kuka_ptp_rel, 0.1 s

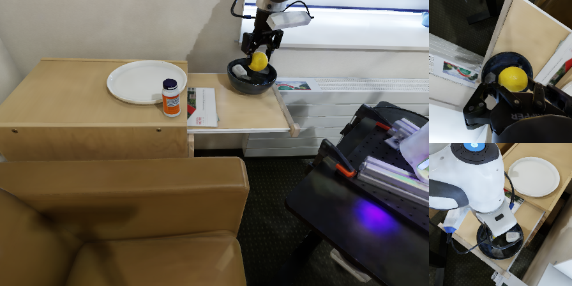R joints -1 26 -2 -128 3 155 9, 548 -32 119, 3 1 -100, 28 96 2, 70. Camera 104 627 501, 48 -51 -71, -69 -72 6

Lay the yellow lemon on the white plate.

PTP_REL {A1 -0.07, A2 0.08, A3 0.05, A4 0.01, A5 0.09, A6 0.04, A7 -0.10}
GRIP(30.0)
